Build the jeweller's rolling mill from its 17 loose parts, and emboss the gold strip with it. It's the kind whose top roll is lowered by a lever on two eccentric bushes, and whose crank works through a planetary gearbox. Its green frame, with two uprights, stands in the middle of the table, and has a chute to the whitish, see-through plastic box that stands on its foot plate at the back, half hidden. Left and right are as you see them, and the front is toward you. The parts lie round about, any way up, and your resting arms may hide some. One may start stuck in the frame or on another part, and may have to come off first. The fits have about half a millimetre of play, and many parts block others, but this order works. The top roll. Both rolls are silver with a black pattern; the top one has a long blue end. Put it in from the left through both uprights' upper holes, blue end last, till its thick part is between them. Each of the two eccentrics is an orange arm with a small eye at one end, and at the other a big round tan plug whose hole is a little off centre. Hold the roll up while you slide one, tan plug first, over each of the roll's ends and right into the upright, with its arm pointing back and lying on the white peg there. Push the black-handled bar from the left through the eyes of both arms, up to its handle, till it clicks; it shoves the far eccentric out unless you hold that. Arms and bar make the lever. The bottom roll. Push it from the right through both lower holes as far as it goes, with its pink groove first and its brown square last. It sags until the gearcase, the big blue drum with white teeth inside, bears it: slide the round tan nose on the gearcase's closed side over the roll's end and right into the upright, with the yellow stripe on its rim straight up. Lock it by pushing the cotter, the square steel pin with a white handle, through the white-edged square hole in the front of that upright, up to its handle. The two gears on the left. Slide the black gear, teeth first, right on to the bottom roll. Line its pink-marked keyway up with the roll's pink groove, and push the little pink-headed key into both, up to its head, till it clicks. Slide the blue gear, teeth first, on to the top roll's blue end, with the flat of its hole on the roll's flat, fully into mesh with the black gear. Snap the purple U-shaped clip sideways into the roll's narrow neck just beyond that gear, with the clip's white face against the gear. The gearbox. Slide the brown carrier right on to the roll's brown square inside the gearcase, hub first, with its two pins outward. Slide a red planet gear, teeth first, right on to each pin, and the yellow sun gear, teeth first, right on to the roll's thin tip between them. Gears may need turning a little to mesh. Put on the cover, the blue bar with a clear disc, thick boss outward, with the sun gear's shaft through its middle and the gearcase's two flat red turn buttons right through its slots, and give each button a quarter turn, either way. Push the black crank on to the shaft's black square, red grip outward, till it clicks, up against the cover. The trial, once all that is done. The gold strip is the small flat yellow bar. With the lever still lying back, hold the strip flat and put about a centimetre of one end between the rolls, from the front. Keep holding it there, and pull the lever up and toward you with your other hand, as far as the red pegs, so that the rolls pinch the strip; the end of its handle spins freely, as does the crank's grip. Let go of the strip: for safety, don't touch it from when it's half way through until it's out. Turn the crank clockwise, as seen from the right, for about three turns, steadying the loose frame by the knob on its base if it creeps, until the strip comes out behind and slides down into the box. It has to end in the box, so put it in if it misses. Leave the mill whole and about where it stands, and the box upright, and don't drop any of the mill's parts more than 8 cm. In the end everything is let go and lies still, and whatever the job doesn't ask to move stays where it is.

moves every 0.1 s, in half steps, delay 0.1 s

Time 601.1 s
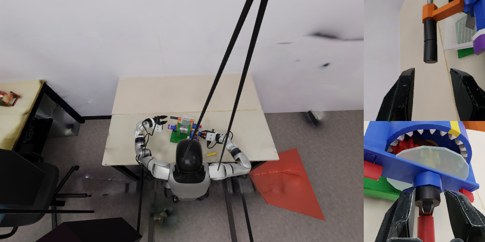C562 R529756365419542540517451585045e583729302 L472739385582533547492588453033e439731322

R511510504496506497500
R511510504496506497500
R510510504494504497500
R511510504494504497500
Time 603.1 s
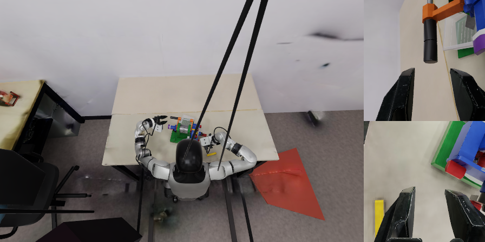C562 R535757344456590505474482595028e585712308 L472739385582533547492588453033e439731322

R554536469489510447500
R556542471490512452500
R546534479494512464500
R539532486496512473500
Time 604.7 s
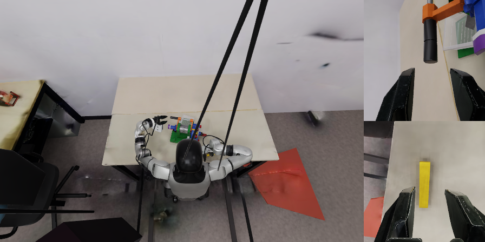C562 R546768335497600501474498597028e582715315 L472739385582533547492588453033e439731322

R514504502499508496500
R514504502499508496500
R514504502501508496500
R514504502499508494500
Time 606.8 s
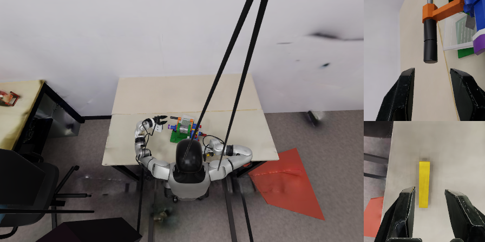C562 R546769335497600501474498597028e582715315 L472739385582533547492588453033e439731322

R514504502501508496500
R514504502499508496500
R514506500499508496500
R514506500499508496500
R516522501499508494500
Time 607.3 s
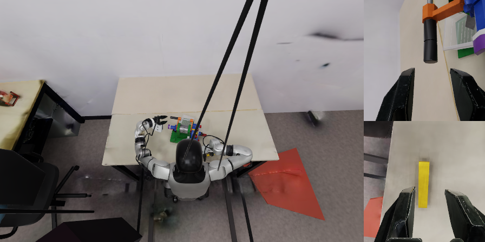C562 R546768335497600501474498596028e582715314 L472739385582533547492588453033e439731322

R518534501499510494500
R520540501499510494500
R520532503501508494500
R516528503501506494500
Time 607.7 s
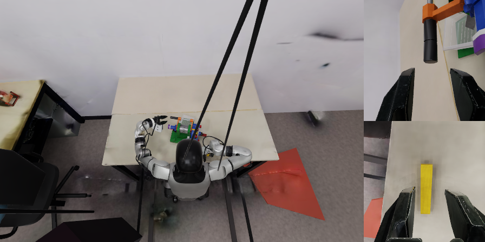C562 R547773335497600501475499597028e582717314 L472739385582533547492588453033e439731322

R514526502501506494500
R514524500499506496500
R516524501499508496500
R516524501499508494500
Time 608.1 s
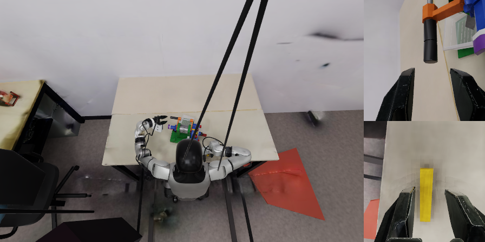C562 R547776335497600501475499597028e582719314 L472739385582533547492588453033e439731322

R516524501499506494500
R516518501501506494500
R516512499501506494500
R514508500501506494500
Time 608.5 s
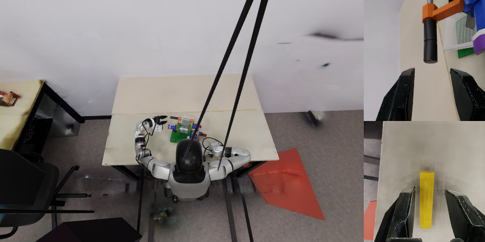C562 R547778335497600501475498597028e582720314 L472739385582533547492588453033e439731322

R514508498499506494500
R514508498499506494500
R514506498499506494500
R514506500499506494500
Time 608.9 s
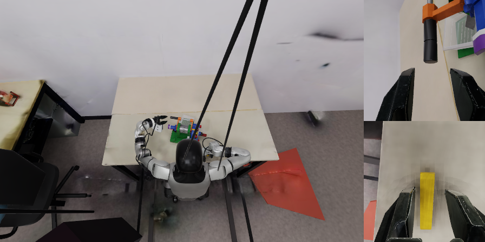C562 R547779335497600501475499597028e582720314 L472739385582533547492588453033e439731322

R514506500501506494500
R516506501501506496500
R516506503501506494500
R514506500499506496500
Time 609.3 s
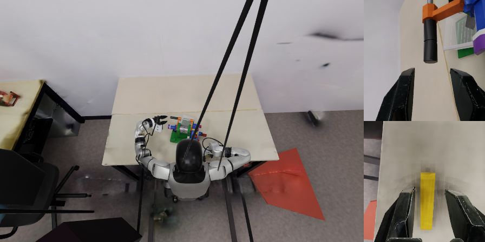C562 R547779335497600501475499597028e582720314 L472739385582533547492588453033e439731322

R514504500499506494500
R514504500501506494500
R516504501501508494500
R514506500501506496500
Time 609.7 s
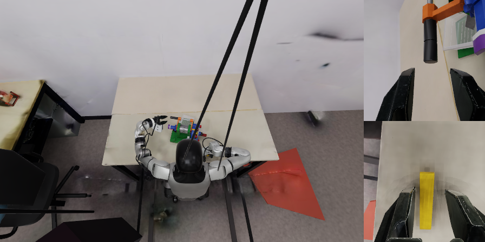C562 R547779335497600501475498597028e582720314 L472739385582533547492588453033e439731322

R514506500499506496500
R514506500499506494500
R516506501499508494500
R516506501499508494500
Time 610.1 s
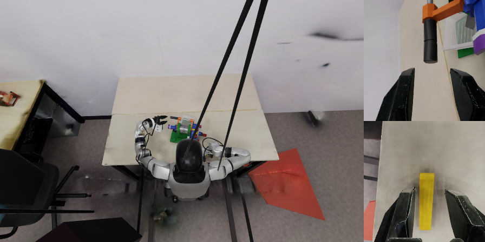C562 R547779335497600501475498597028e582720314 L472739385582533547492588453033e439731322

R516506499499506494500
R516506499499506494500
R516506499499506494500
R516506499499506494500
R516506499499506494500
R512504500501506496500
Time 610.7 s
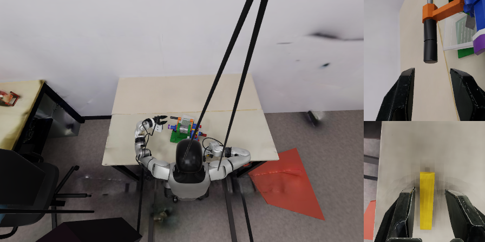C562 R548779335498600501476499597028e582720314 L472739385582533547492588453033e439731322

R510502500
R504502501
R502500502
hold
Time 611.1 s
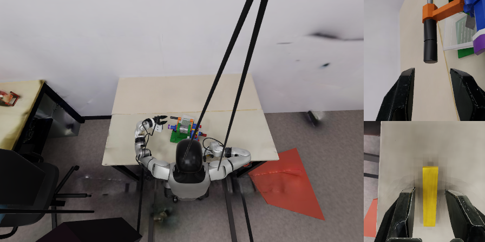C562 R549779335500600500478499597028e582720313 L472739385582533547492588453033e439731322

hold
R500500502500500500472
R500500502500500500472
R498500502500500500486
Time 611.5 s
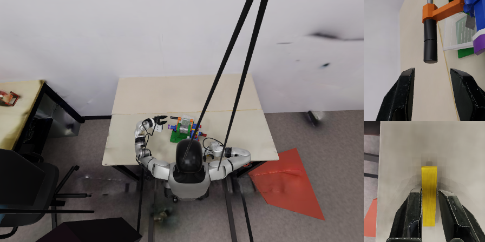C562 R549779335500600500478499597013e582720313 L472739385582533547492588453033e439731322

R498500502500500500489
R498500502502500500489
R500500502502500500489
hold
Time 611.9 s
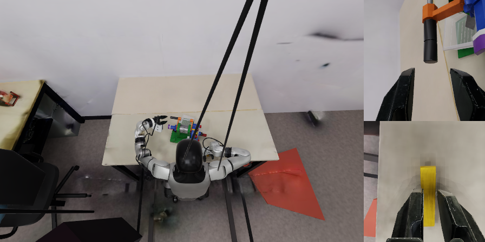C562 R549779335500600501478499598012e582719313 L472739385582533547492588453033e439731322

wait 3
R502476498
R506452499500502498490
R504438501495486503490
R500438502493470507490
R497442504490458512490
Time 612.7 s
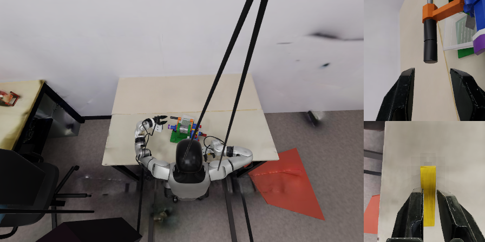C562 R550770336499600500471500596012e584714312 L472739385582533547492588453033e439731322

R493444505491456515490
R493444505491456515490
R491444505493454517490
R489446506497456518490
